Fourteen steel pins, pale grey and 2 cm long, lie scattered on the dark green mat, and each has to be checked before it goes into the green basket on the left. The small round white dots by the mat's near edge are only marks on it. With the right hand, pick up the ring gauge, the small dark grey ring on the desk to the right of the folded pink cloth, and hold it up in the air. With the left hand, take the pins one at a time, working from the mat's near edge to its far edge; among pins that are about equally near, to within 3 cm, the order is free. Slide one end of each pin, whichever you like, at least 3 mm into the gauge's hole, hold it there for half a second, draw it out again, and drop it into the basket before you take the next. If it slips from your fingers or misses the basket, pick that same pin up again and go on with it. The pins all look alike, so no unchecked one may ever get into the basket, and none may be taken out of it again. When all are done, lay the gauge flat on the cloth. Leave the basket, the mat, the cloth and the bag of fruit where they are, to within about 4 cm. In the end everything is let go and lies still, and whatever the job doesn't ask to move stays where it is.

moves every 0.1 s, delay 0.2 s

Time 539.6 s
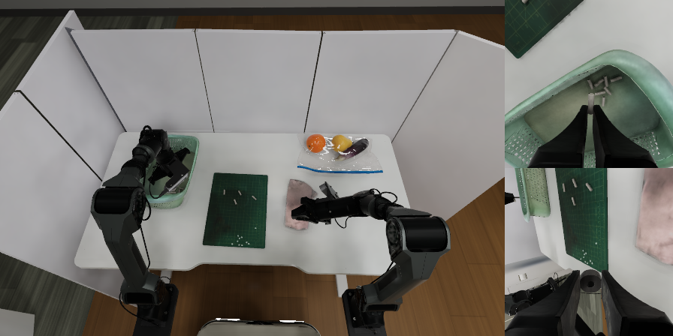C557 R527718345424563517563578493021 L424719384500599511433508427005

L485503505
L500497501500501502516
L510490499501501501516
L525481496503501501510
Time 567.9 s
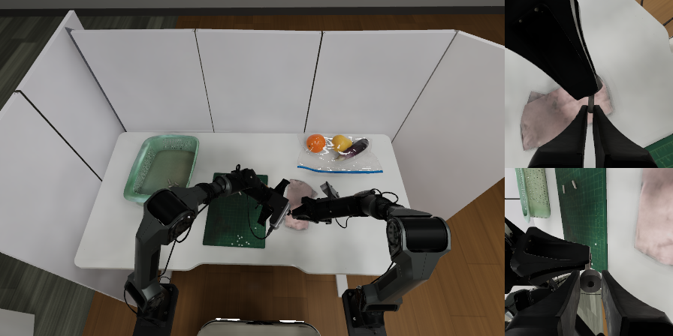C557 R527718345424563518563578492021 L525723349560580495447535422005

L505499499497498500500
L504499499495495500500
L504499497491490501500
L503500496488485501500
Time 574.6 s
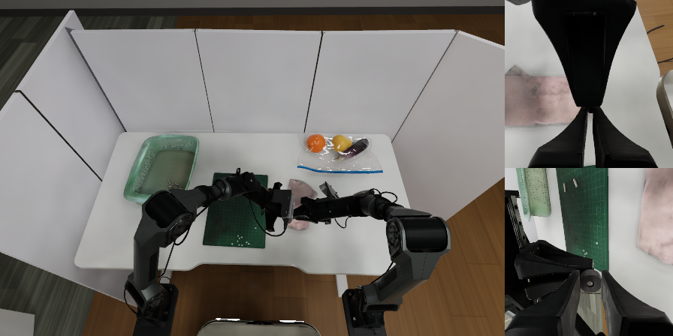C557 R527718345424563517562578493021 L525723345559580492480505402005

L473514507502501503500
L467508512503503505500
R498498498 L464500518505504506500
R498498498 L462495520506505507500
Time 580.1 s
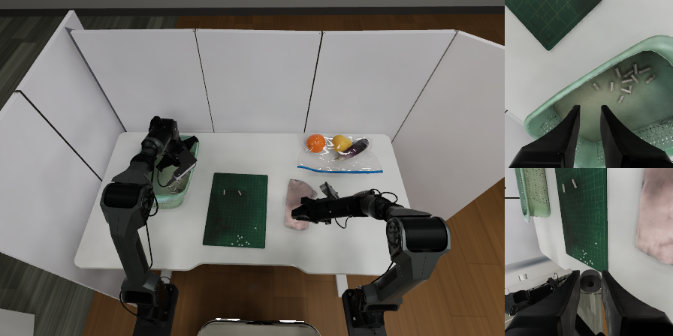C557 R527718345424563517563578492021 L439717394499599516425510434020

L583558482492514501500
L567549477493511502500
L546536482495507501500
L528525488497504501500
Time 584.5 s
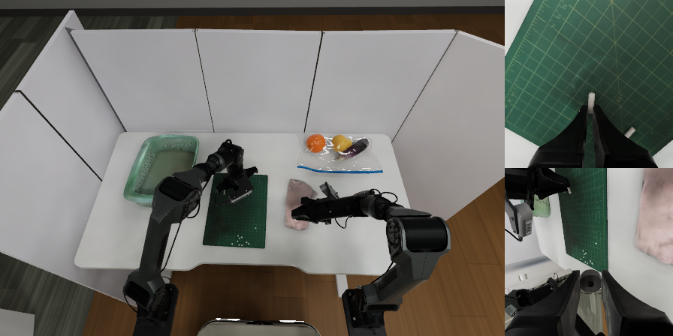C557 R527718345424563517563578492021 L482740378508600497415506448005

L537485475499492484500
L537484475499492483500
L537484476499492484500
L537483477500492484500
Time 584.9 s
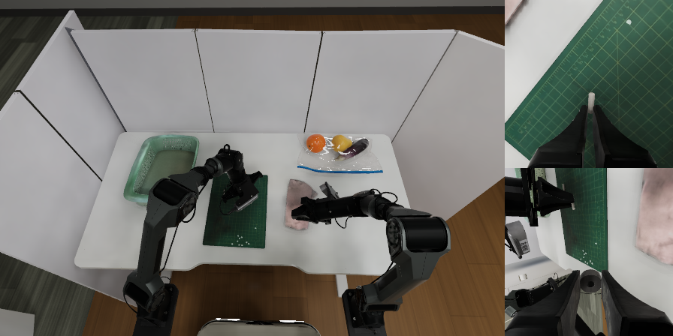C557 R527718345424563517563578492021 L490739369522597493420513441005

L536483476500492484500
L536483476500492484500
L536483476500492483500
L537482478499492483500
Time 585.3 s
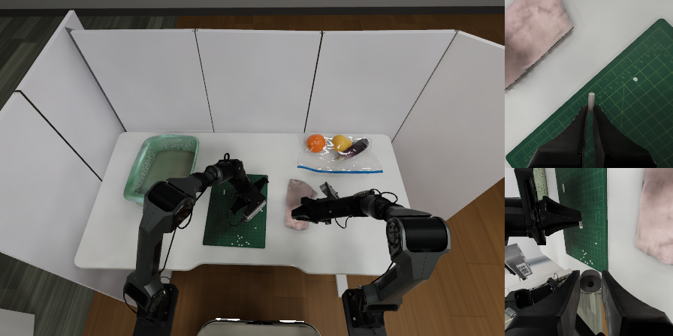C557 R527718345424563517563578492021 L501737358539592491431522431005

L535481481500492485500
L527482489501494489500
L523482494501495490500
L521481497501496491500
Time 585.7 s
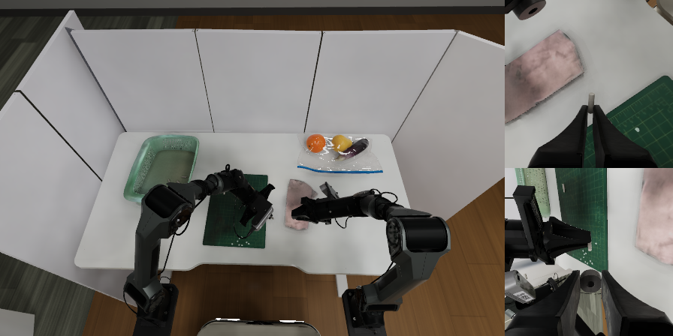C557 R527718345424563517563578492021 L510734350551585491439528426005

L520481497502496491500
L516484498502497494500
L516483500503498496500
L517482501503499498500
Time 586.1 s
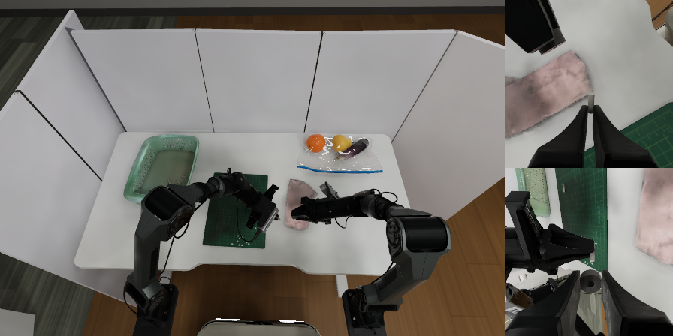C557 R527718345424563517563578492021 L516731348558581491445531422005

L518481502503499498500
L517481503503499498500
L512484502503500498500
L508487502503500498500
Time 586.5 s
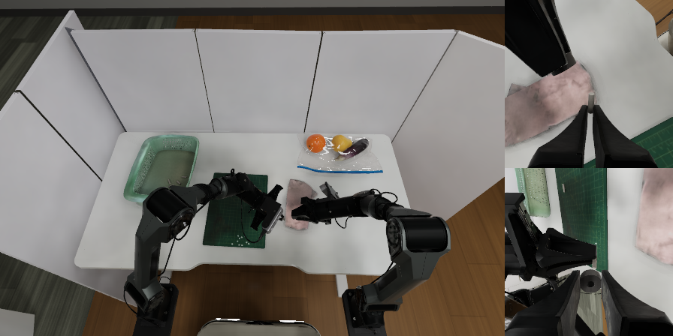C557 R527718345424563517563578492021 L519729347559580492446532422005

L506489502503500498500
L505489502503500498500
L505489502503500498500
L505489502503500498500
L505491502503500499500
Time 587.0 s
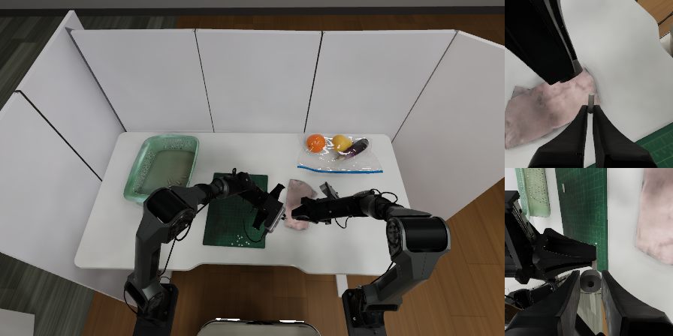C557 R527718345424563517563578492021 L521728347559580492447532422005

L504493502
L502496503
L500498502
hold
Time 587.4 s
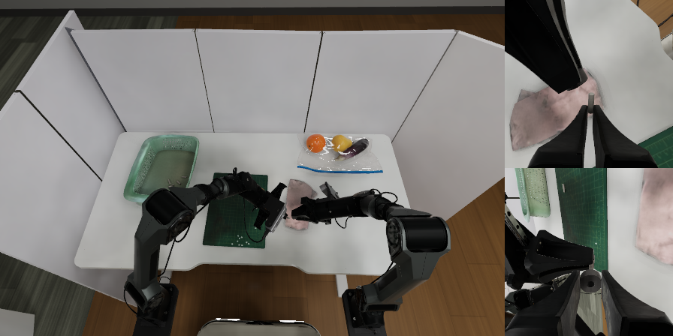C557 R527718345424563517563578492021 L522726347560579494447534422005

hold
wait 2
L503497500
L507494499
L508493498
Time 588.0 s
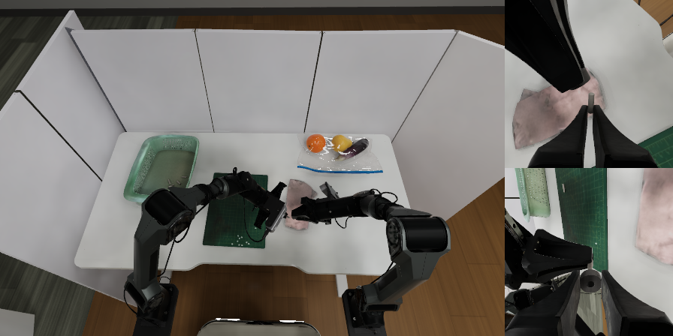C557 R527718345424563517563578492021 L522726348560580494447535422005

L508494497
L506496497
L505497497
L505498497
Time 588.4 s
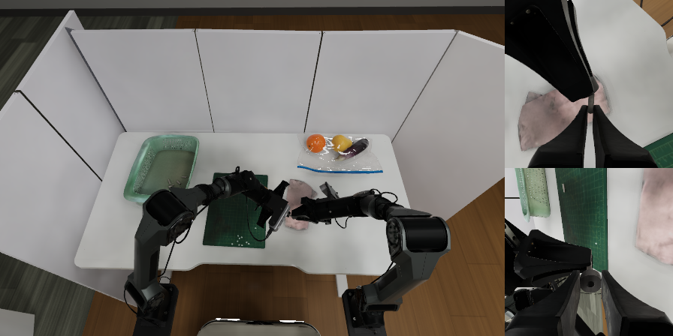C557 R527718345424563517563578492021 L524724348560580495448535422005

L505497497
L505497498
L506497498
L506498499
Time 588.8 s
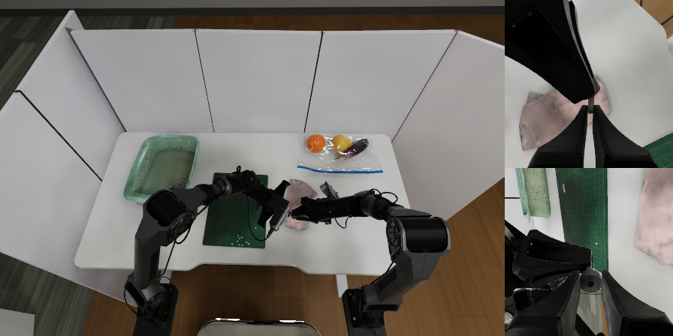C557 R527718345424563517563578492021 L524723348559580496447535423005

L506497500
L505497501
L504498502
L503499502497497499500
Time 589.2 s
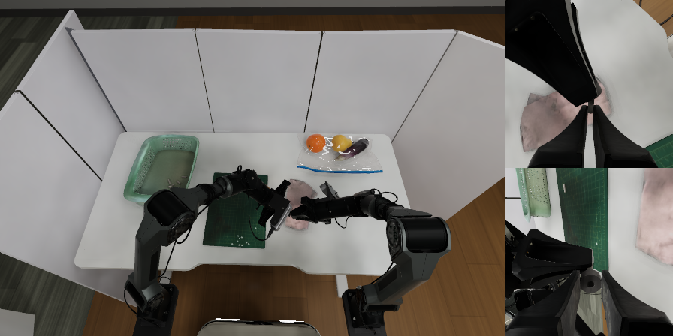C557 R527718345424563517562578492021 L525723348559580495447535423005

L503499503495494499500
L502499501490489500500
L501500500486484500500
L501500498484480501500
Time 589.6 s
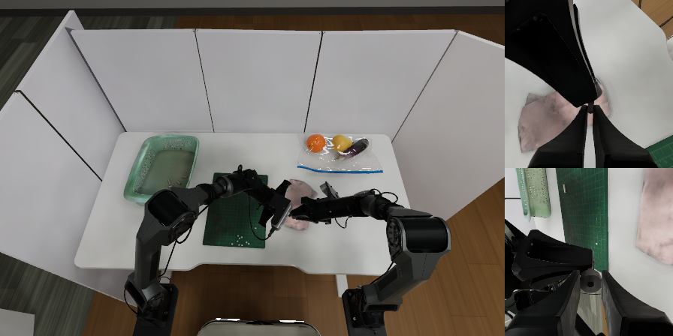C557 R527718345424563517562578492021 L525723348559580494449532420005

L500500496483479501500
L500499494482478501500
L500499492482478501500
L500499493488485501500
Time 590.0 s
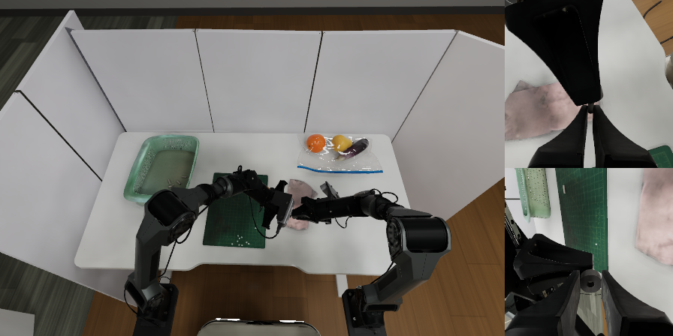C557 R527718345424563518563578492021 L525723346558581493464518408005

L500499495493492500500
L500500497497497500500
hold
hold
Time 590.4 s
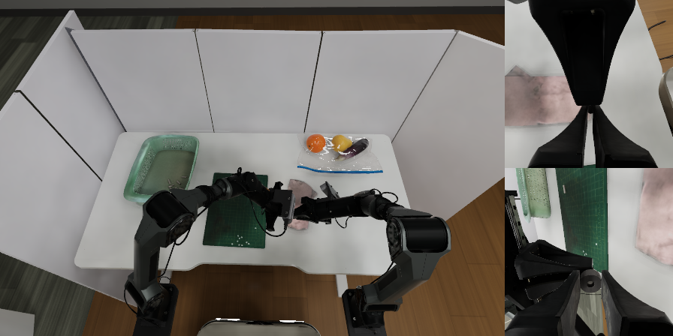C557 R527718345424563518562578492021 L526723345558581493479507402005

hold
hold
hold
hold
